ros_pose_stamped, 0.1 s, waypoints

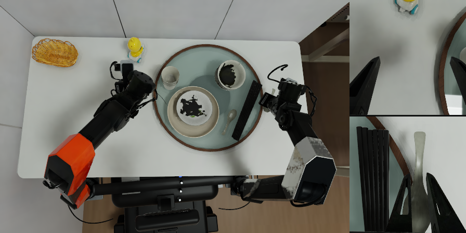R 354 -420 66, 48 -23 -85, -43 -90 0, 16. L 402 115 143, 70 5 -71, 6 -100 -1, 81. Camera 150 7 853, 17 -5 -98, -1 -100 5
right_pose: {position: {x: 0.3541, y: -0.4196, z: 0.0664}, orientation: {x: 0.937, y: -0.214, z: 0.270, w: 0.063}}
right_gripper: {position: 0.0161}
left_pose: {position: {x: 0.4021, y: 0.1155, z: 0.1429}, orientation: {x: -0.925, y: -0.026, z: -0.380, w: 0.016}}
left_gripper: {position: 0.0811}

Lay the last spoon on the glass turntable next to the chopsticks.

right_pose: {position: {x: 0.3445, y: -0.3552, z: 0.0739}, orientation: {x: 0.914, y: -0.298, z: 0.263, w: 0.089}}
right_gripper: {position: 0.0000}
left_pose: {position: {x: 0.4019, y: 0.1156, z: 0.1436}, orientation: {x: -0.924, y: -0.025, z: -0.381, w: 0.018}}
left_gripper: {position: 0.0824}
